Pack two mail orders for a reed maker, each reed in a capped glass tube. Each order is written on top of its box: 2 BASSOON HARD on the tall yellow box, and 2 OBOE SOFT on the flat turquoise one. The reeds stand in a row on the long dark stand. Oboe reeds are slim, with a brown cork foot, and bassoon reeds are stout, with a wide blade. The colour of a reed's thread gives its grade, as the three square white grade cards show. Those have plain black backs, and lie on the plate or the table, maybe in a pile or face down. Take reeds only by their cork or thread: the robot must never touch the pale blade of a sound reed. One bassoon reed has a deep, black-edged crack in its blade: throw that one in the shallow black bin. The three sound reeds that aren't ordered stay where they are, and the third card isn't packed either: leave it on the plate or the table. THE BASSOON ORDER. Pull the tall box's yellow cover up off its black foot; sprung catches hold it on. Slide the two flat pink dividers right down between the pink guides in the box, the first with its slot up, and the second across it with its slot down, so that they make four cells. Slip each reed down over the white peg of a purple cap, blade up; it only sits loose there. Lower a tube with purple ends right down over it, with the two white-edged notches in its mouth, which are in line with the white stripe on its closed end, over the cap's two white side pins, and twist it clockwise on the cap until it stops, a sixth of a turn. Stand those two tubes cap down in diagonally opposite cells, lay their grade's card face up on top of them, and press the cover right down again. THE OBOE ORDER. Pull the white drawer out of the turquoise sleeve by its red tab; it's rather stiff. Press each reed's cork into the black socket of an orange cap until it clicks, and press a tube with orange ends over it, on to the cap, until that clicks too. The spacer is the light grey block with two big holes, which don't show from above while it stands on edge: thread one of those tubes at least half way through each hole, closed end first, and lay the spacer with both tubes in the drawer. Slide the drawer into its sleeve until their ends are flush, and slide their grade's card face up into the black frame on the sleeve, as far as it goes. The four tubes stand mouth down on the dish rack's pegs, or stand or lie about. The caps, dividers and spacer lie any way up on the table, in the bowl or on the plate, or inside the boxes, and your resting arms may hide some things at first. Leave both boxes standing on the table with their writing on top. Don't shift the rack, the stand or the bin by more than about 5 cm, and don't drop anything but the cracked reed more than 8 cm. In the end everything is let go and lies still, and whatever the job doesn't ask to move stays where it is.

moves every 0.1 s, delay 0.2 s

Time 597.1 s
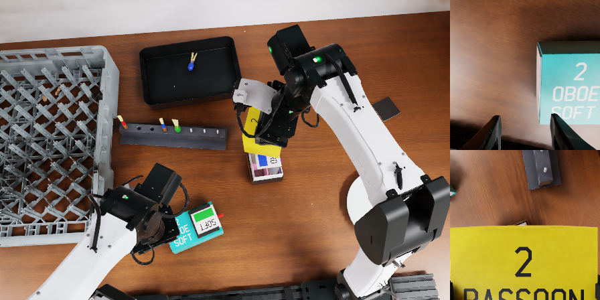C569 R516680334467594502517503599078 L459708282499600499592501540035

R504497481505475508490
R503502483503480506490
R501501487503486505490
R499498492503492505490
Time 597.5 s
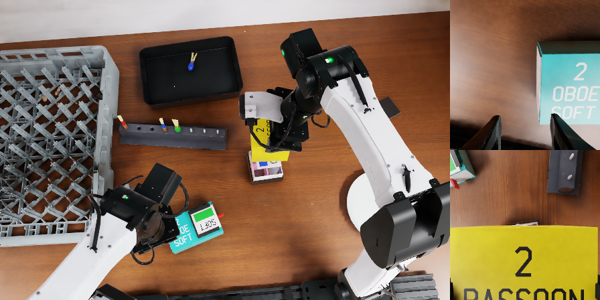C569 R518683330463593494493503600078 L459708282499600499592501540035

R499497495504495505490
R499495496503497504490
R499494496503498504490
R498493497503499504490
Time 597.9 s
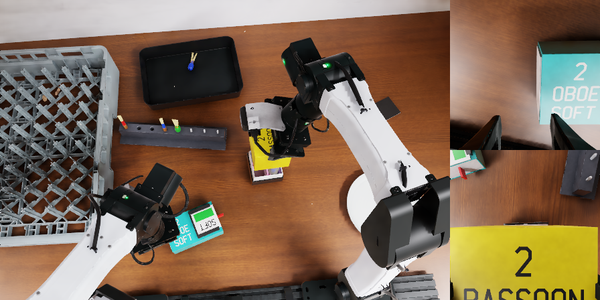C569 R519687328462592491487504599078 L459708282499600499592501540035

R499494497503499503490
R499493497503499503490
R499490497503499503490
R499488497503500503490
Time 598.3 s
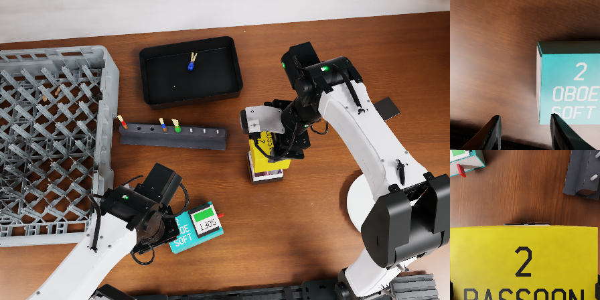C569 R519689328462592491486504599078 L459708282499600499592501540035

R499487498503500503490
R499487498503500503490
R498487498503500503490
R499487498504500503490
R499488498503500503490
R499491499502500502490
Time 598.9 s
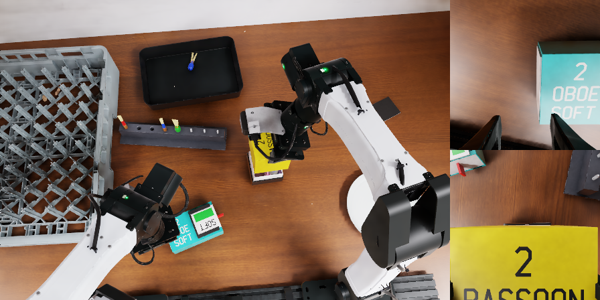C569 R519689328461592492485503599078 L459708282499600499592501540035

R499496499
hold
hold
R500503500
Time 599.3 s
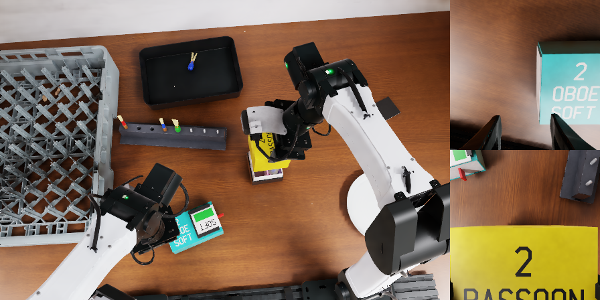C569 R518687328459591494486500599078 L459708282499600499592501540035

R500508500
R498514498501500498490
R496518496
R498513496500500497490
R498512495501500496490
R497512496503500495490
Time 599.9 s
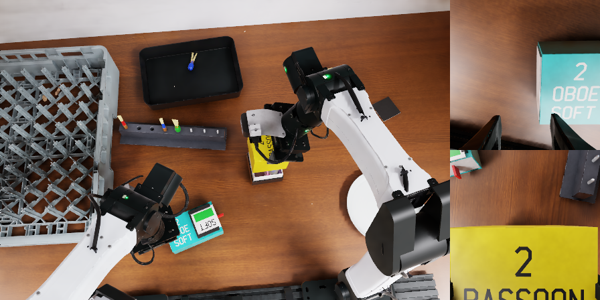C569 R518691328459591494485500599078 L459708282499600499592501540035

R497513495503501495490
R498511495502501495490
R500510496502502495490
R500510497503501496490
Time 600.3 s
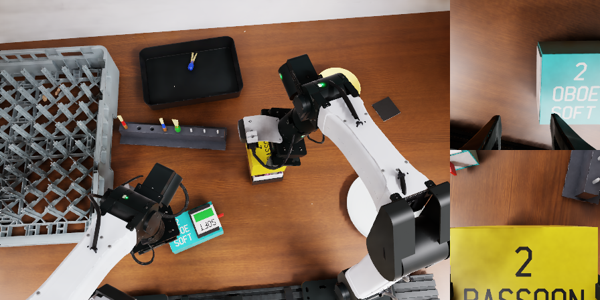C569 R517694327461592497485497599078 L459708282499600499592501540035

R500511497503501495490
R500511496503501495490
R500508497502501496490
R500505497500501497490
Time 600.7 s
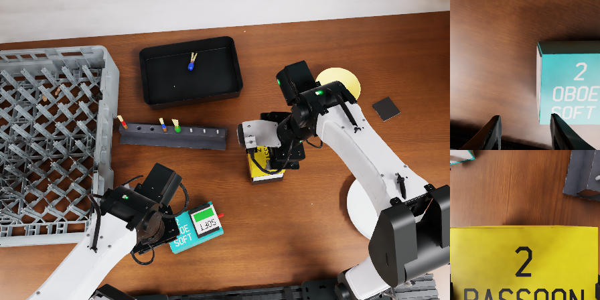C569 R517697326462593500485494599078 L459708282499600499592501540035

R500503499500501497490
R499503499
R499503499
R499503499
R499502499
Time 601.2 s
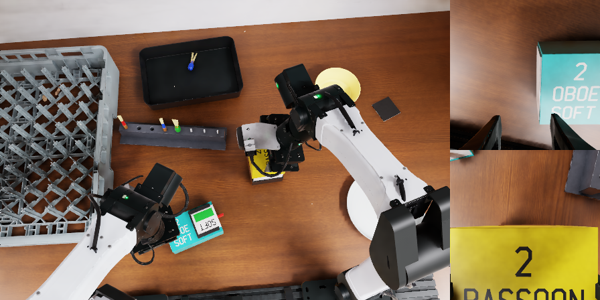C569 R517697326463593500485494599078 L459708282499600499592501540035

hold
hold
hold
hold
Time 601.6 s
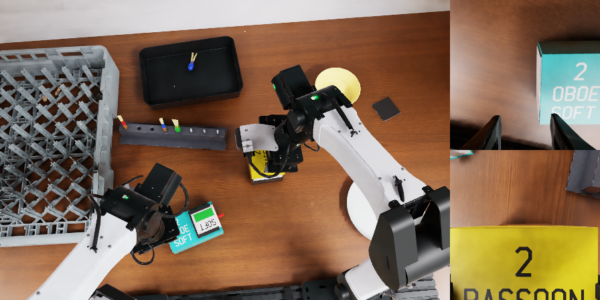C569 R517698326465594501485494599078 L459708282499600499592501540035

hold
R500502499
R499504499
R500505499
R500505499
